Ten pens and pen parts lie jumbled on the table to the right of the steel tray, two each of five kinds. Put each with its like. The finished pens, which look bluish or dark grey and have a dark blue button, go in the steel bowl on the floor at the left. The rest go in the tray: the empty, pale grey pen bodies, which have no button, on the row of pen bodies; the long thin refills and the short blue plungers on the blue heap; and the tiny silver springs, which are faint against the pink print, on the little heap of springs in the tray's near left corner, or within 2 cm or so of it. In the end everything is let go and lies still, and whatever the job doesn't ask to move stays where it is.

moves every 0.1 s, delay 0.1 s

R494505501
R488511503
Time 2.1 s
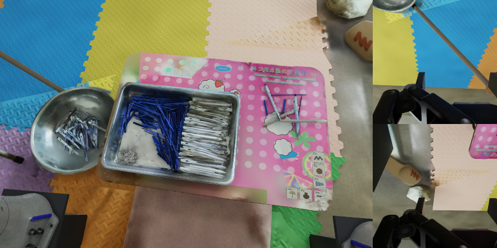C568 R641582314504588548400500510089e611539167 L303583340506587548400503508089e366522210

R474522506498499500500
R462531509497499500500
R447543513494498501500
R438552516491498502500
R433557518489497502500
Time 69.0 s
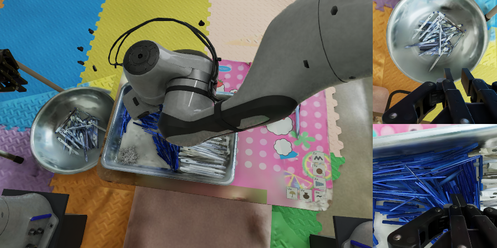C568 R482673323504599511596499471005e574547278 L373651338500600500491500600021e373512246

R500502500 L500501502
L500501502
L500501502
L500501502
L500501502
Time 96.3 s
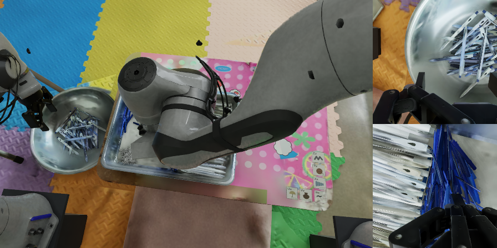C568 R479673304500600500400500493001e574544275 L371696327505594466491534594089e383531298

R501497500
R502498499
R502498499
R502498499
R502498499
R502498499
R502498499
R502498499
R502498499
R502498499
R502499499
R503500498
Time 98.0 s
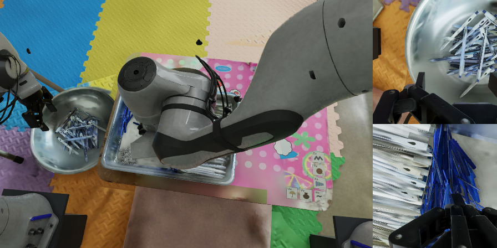C568 R479673304500600500400500493001e574544275 L371696327505594466491534594089e383531298

hold
R500500500499500500514
R500500500499500500512
R500500500499500500509
hold
R500491500
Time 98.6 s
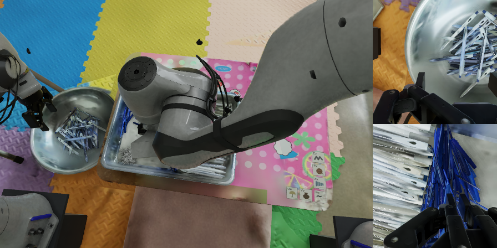C568 R479673304500600500400500493013e575543275 L371696327505594466491534594089e383531298

R499482499
R506467500
R515454500499501500500
R537457503499507499500
R557464505499514498500
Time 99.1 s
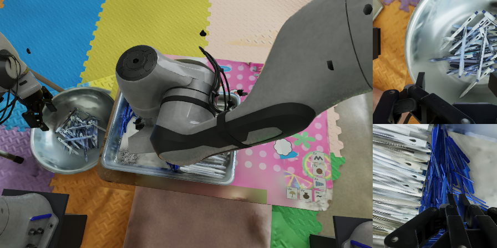C568 R479665305498600500400498495013e578539273 L371696327505594466491534594089e383531298

R579480507499524498510
R592491508500532498510
R598497508500538499507
R600499509501540500500
R599498510502541500500
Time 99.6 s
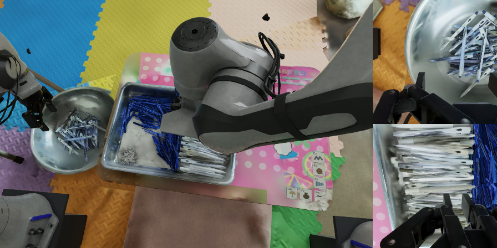C568 R507659310500600498404501527023e591526265 L371696327505594466491534594089e383531298

R597497510502542500500
R593497509502542500500
R590498509503541501500
R580504509503538501500
R572511508502535501500
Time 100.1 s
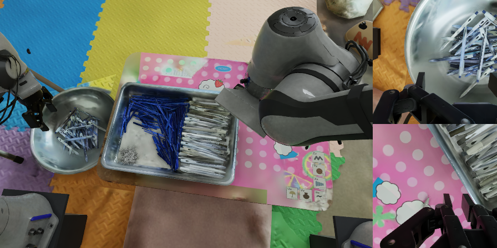C568 R543661316501600498430502571023e602518254 L371696327505594466491534594089e383531298

R554522506502527501500
R538531505501520501500
R519535503501512501500
R506537503500506500500
R498533504
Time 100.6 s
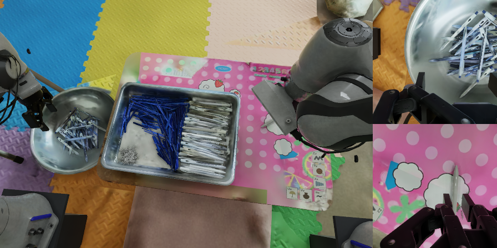C568 R564669317500600500453500588023e606517254 L371696327505594466491534594089e383531298

R493528505
R491519506
R490512508
R490506509
R491504509
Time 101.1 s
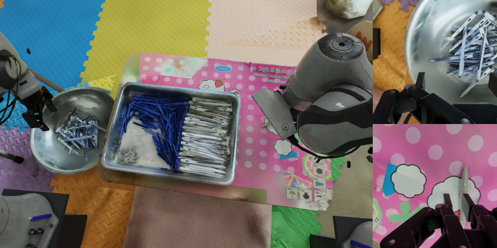C568 R565676316500600499455501589023e605520261 L371696327505594466491534594089e383531298

R491504509
R491504509
R492504507
R494504505
R497503503
